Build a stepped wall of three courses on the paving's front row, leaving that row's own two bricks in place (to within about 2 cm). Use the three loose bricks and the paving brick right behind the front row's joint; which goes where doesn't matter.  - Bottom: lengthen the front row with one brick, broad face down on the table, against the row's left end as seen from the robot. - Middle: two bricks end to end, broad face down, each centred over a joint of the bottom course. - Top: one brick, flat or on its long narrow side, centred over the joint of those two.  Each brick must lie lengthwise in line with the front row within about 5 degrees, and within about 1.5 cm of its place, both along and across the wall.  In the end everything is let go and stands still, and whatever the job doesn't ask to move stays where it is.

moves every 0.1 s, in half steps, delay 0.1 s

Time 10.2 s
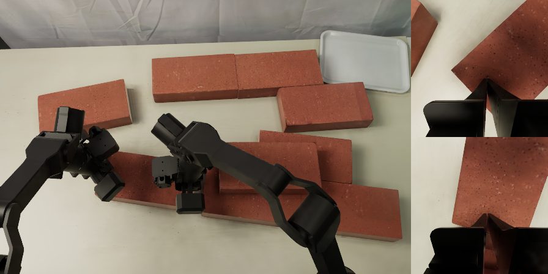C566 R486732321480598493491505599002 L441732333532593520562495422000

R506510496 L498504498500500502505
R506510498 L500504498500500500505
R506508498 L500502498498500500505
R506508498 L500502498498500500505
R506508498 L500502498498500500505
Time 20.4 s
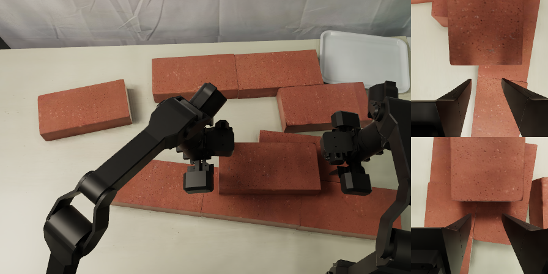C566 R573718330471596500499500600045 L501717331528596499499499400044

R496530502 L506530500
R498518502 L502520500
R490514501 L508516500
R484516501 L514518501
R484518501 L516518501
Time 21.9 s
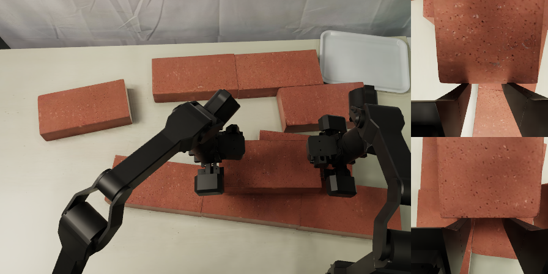C566 R568721330474597500500500600045 L506721331525597499500499400044

R492486500 L508482498
R492500500 L508498496
R492500500 L508498496
R492498502 L510498497
R492498500 L508496498
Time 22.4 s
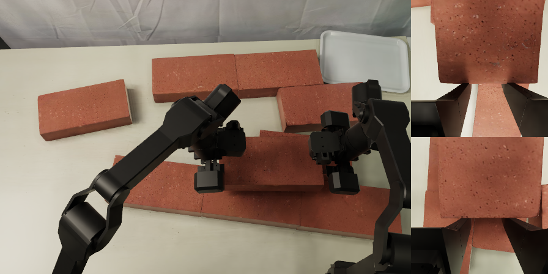C566 R568718330474597501500499600045 L506717331525597499500499400044

R492498500 L510496497
R492498500 L510496497
R492498502 L508494496
R467480488502504502500 L482476493500506496500
R439460479502506504500 L457460490500508496500
R427448472500508504500 L445450487500510496500
R427448472500508504500 L445450485500510498500
R443464479502506504500 L461468488500508498500
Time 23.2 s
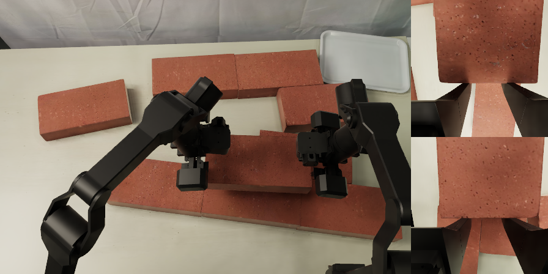C566 R558710326474597502504500600045 L497710330526597498496499400044

R459484486 L476482491500506498500
R466490492 L484490491
R466490492500500504500 L482490491
R467490490 L480490491500504496500
R465490490500502504500 L482490491500506496500
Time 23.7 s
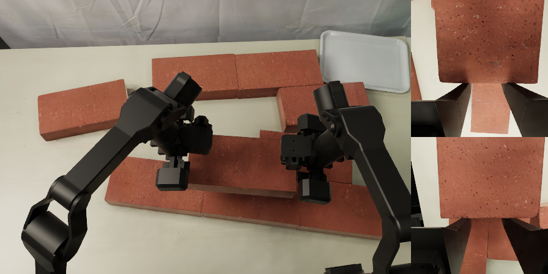C566 R549707323474597502507500600045 L488706329526597497493499400044

R465488490 L482490491500506498500
R476492495 L492492494
R476500495502502504500 L494502494
R472508492 L490510493
R468510492 L484514493500504498500
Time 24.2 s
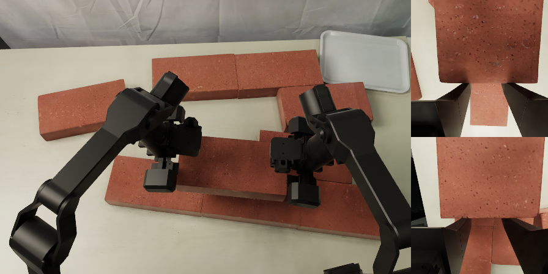C566 R544706320474597502509500600045 L483705328525597497491499400044

R468510492 L486512493500506496500
R468510492500502504500 L486512493500504496500
R469512490 L486512493
R470510492 L488510493500504498500
R476506495 L492506494
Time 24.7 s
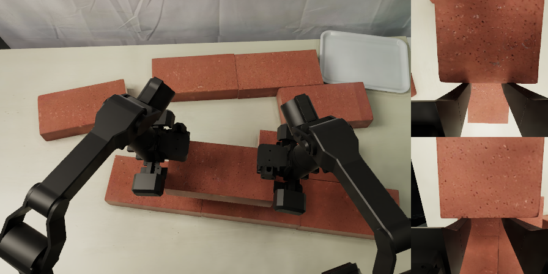C566 R538710318475597503511500599045 L477709327525597497489499401044

R478506497 L494506494
R478506497502500504500 L494510494
R478508495 L496510494
R480508497 L496508494
R482504497 L498506496
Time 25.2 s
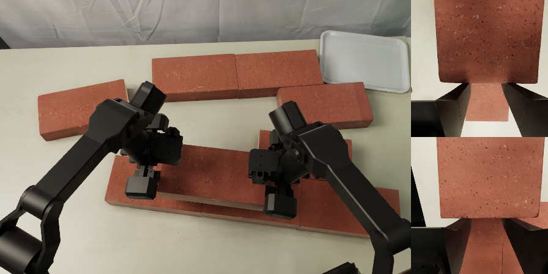C566 R534713317475597503512500599045 L474712326525597496488499401044

R482504499 L498504496
R482504499 L500506494
R484504499 L500504494
R486502499 L502504494
R486502499 L502502496
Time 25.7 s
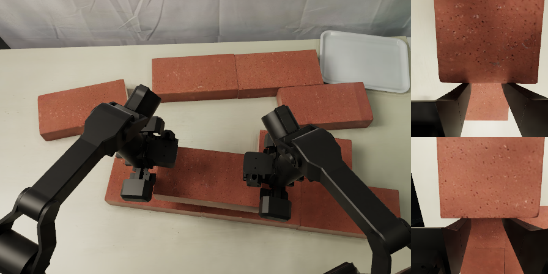C566 R532714316475597503512500599045 L471714325525597496488499401044

R486502497 L502502496
R484502497 L502502496
R486502499 L502502496
R486502499 L502504496
R486502499 L502504496
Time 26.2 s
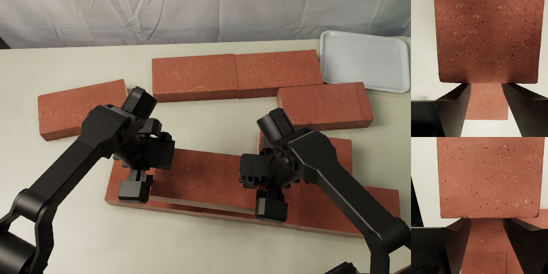C566 R530716316475597503512500599045 L470715325525597496488499401044

R486502499 L502502496500504496500
R486502499 L502502496
R486502497 L502502496
R488500499 L504500496
R490498501 L506498498
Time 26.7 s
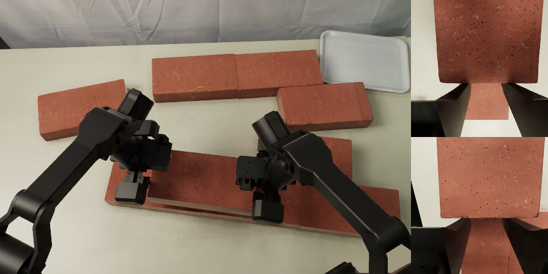C566 R529717315475597503512500599045 L468717324526597496487499401044

R492496502 L508498498
R492496502 L508498496
R492496502 L508496496
R492496502 L508496496
R492496502 L510496499
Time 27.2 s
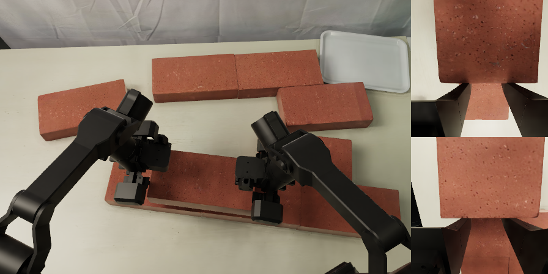C566 R528717315475597503512500599045 L468717324526597496487500401044

R494496502 L510498499
R492494502 L508496498
R492496502 L508496498
R492508502502500504500 L508510498
R494520502 L510522501
R496520502 L510522501
R492518504 L510520501
R492522502 L508524498
R492524502 L508526496
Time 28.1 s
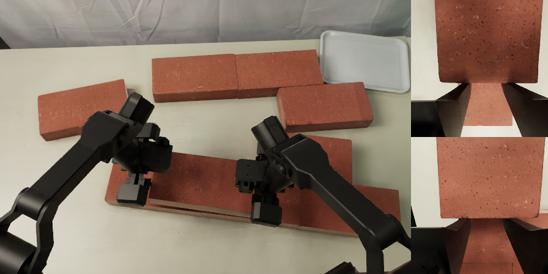C566 R529722315474597504513500599045 L468721325526596496487500401044

R492516502 L510520497
R492510504 L508514498
R492502502 L508504498
R492498502 L508502498
R502496500 L500498500
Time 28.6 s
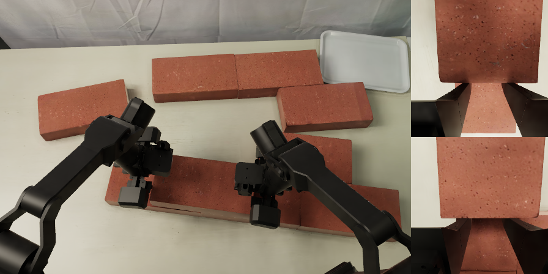C566 R529726315474597504513500599045 L468725324526596496487500401044

R512494499 L488496501
R516490497 L484494501
R520490497 L480490501
R520460495 L480458501500500500462
R518430497500500498500 L482430501502500500462
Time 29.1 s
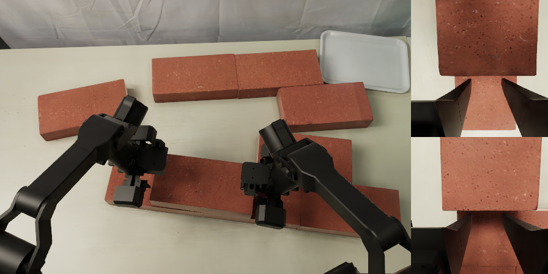C566 R531724315471596504512499599045 L466723325529596496486500401037

R545422511500506498500 L523422517502498500477
R573434520500510496500 L561432527500496500500
R587436529502514496500 L580434535502492498506
R585436527500512496500 L578436534502490496505
R553462515500508498500 L545462521500492498505
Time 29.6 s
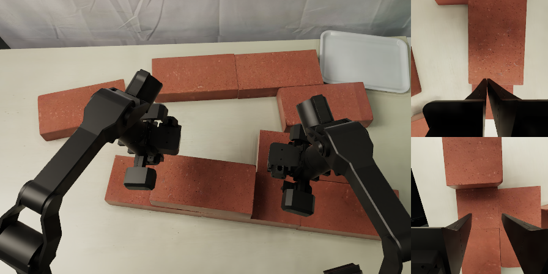C566 R546707319474596505519500598045 L476706330529596498489501401001

R518488505 L516488507500498500505
L498502502500500500505
L500500500500500500505
L498500500500500500505
L500500500500500500505
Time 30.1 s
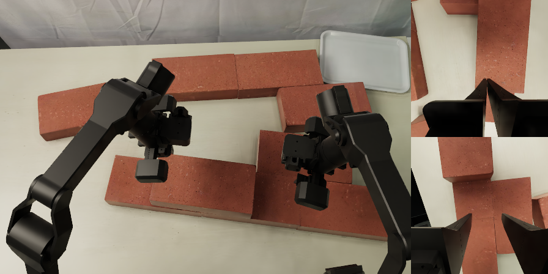C566 R550703320474596506521499598045 L480703332530595498492501400001

L500502500500500500505
L500500500500500500505
L500500500500500500505
L500498500500500500505
L500500500500500500505
L500500500500500500505
L500502500500500500505
L500500500500500500505
L500500500500500500505
R506502504 L500498500500500500505
R521510519500498500500 L500500500500500500505
R546522539500496498500 L500500502500500500505
R569532552500494496500 L500500500500500500505
R591542557500494496500 L500500500500500500505
R609552554498494498500 L500500500500500500505
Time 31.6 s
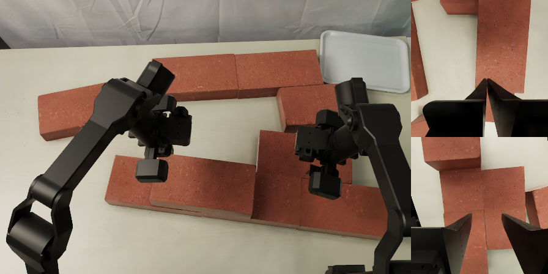C566 R560708328475597505519499598045 L480703332530595498492501400001

R622558547498492500500 L500500500500500500505
R624560533500492502500 L500498500500500500505
R619558521502494502500 L500500500500500500505
R606554508502494502500 L500500500500500500505
R582542501 L498502500500500500505
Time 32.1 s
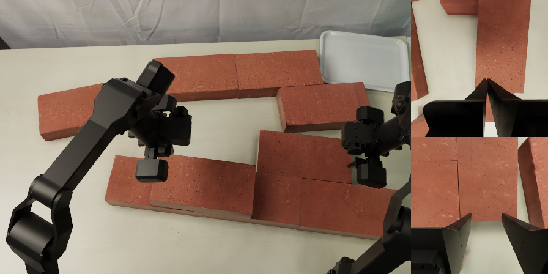C566 R589723336473596504514500599045 L480703332530595498492501400001

R550526497 L500500500500500500505
R518512499 L500500500500500500505
R504502500 L502500500500500500505
L498500500500500500505
L500500500500500500505
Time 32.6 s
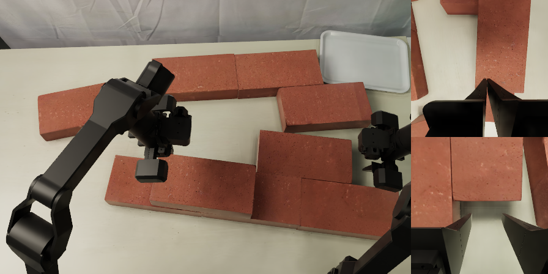C566 R598728336472596504512499599045 L480703332530595498492501400001

L500502500500500500505
L500500500500500500505
L502500502500498500505
L508502506500494498505
L513508511500490498505
L521516517500482498505
L527520522500476496505
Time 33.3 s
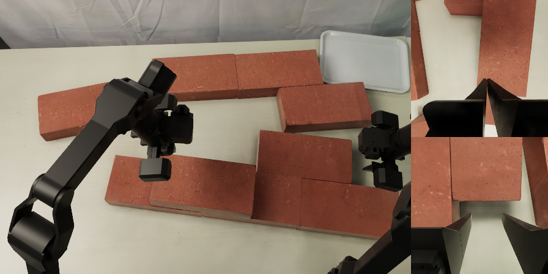C566 R598728336472596505512499599045 L482704334531595500497501400001

L535522526500472494505
L540524530498468492505
L544526533499464490505
L548526535499460488505
L552528533497458486505
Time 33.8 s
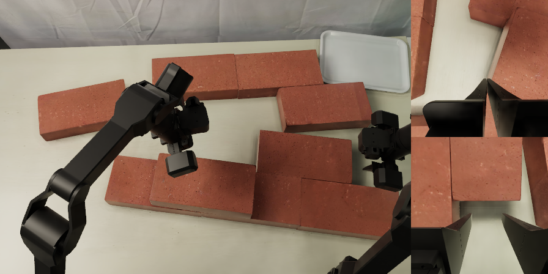C566 R598728336472596505512499599045 L491710341535593509524501403001

L554530533497458484505
L556528531495456482505
L556530529493456480505
L559528525493456478505
L559528523491458475505
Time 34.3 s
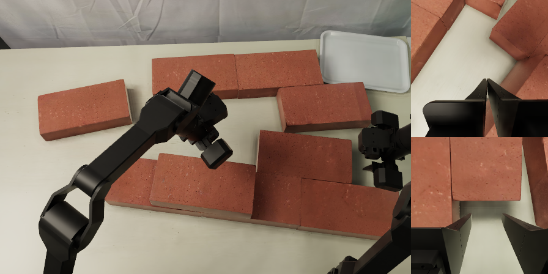C566 R598728336472596505512499599045 L505717348542588521557492419001

L557526521491460475505
L555524519491462475505
L553522515489464475505
L549520513489468477505
L543516510489472477505
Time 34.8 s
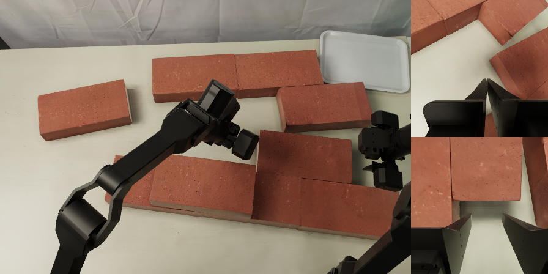C566 R598728336472596505512499599045 L519724353550581531578473443001

L538514508491474479505
L532514506491478481505
L526514503493484486505
L518508503495488490505
L510504501496492494505
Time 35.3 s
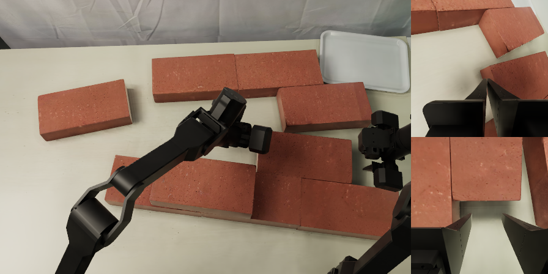C566 R598728336472596505512499599045 L528727354556575536582458461001

L504502500498496498505
L500502500498500500505
L500502500500500500505
L500500500500500500505
L498502500500500500505
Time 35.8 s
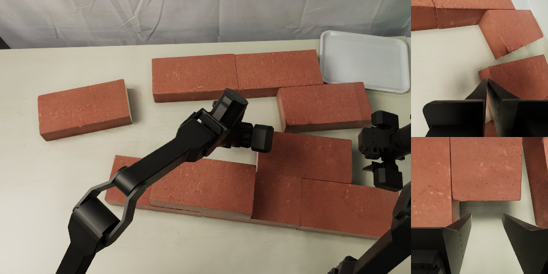C566 R598728336472596505512499599045 L529727354556575536582456463001

L500498500500500500505
L500500500500500500505
R498512502 L502512500500500500505
R498524502 L504526500500500500505
R498532500 L504532500500498500505
R496530500 L504532500500498502505
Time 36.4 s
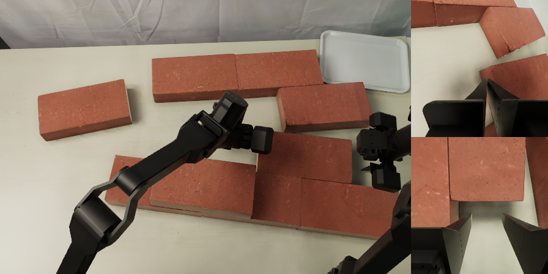C566 R598730336472596504512499599045 L529730355556574536582456463001

R496528502 L504528500500500500505
R490526501500498502500 L510524499500500500505
R484524501 L518524497500500500505
R484518501 L516518499500500500505
R482510503 L518510497500500500505
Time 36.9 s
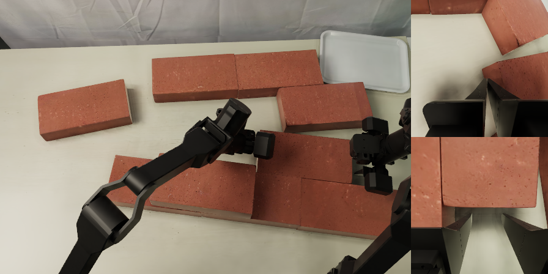C566 R595737337472596504511499599045 L531737354556575536582457463001

R478506503 L520506497500500500505
R480502501 L520500497500500500505
R482502501 L516500497498500500505
R492494504 L512494501498500500505
R498488504 L512490501500500500505
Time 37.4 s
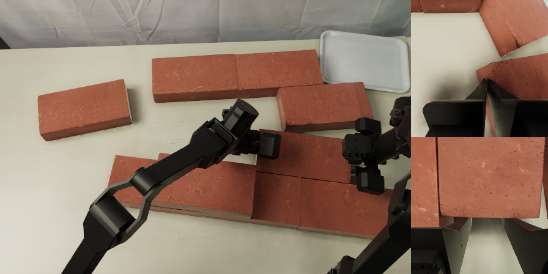C566 R592738337473596504512499599045 L534737355554575537583458464001

R506452504 L516452499500502498505
R510418505 L522416499500502498505
R510400497 L521396489500502498505
R507400486 L517396479500502498505
R501440488 L513438483500502498505
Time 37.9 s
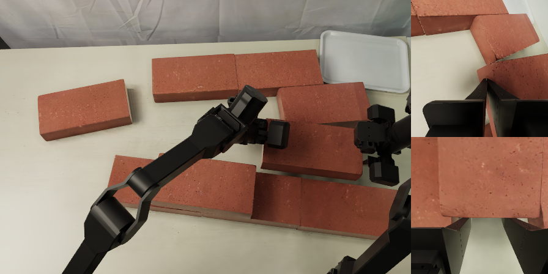C566 R595722338473596504512499599045 L537722355554575537583458465001

R496480496 L509478490500502498505
R494502500 L506500494500502500505
R494502500 L508502492498502500505
R494502500 L506500494498502498505
R494502500 L506500494500502498505
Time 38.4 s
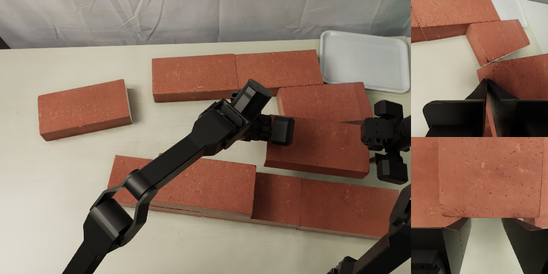C566 R596716337473596505512499599045 L537717354554575537584458465001

R494500500 L506498496500502498505
R496500502 L508496494500502498505
R496500502 L506496494500502498505
R496500502 L506498494500502500505
R494500500 L506498494500502500505
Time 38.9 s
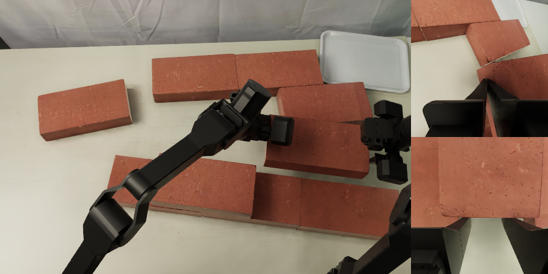C566 R596717337473596504512499599045 L537717355554575538583457465001

R494500500 L508498494500502498505
R494500500 L508498492500502498505
R496500500 L508500492498502498505
R496500502 L506498494500502498505
R494498502 L506496494500502498505
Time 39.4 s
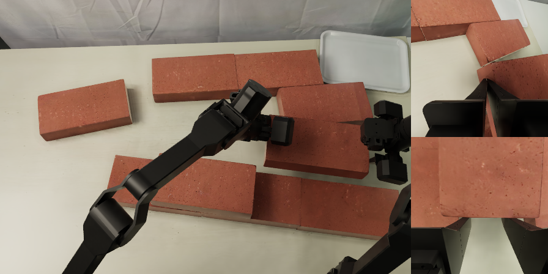C566 R596717337473596504512499599045 L537717354554575538583458465001

R494500502 L506498494500502500505
R494500500 L506498496500502500505
R496500500 L506496494500502498505
R494500500 L506500494500502498505
R494500500 L508500492500502498505
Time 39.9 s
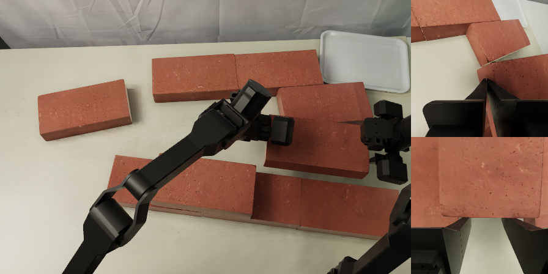C566 R596717337473596504512499599045 L537717354554575538584458465001

R494500500 L506498494500502500505
R496500502 L506496494498502500505
R496500502 L508496494500502498505
R496500502 L506500494500502498505
R494500500 L506500494500502498505
